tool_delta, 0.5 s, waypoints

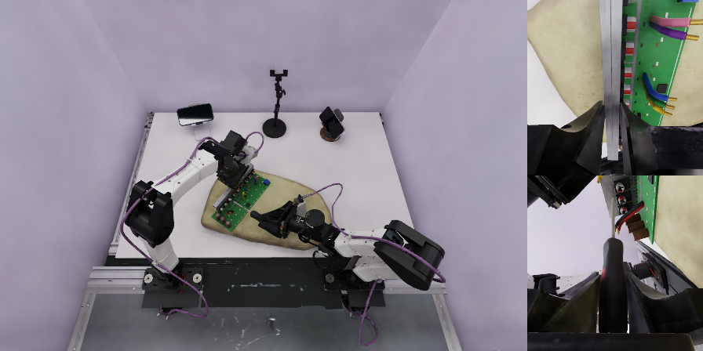R -1 833 320, -87 22 45, 7 95 -31, 27. L -109 857 465, 18 95 25, 82 0 -57, 16. Camera 970, 0 86 51, 100 0 0

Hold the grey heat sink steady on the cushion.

R495491496496500489473 L474506513498488499484
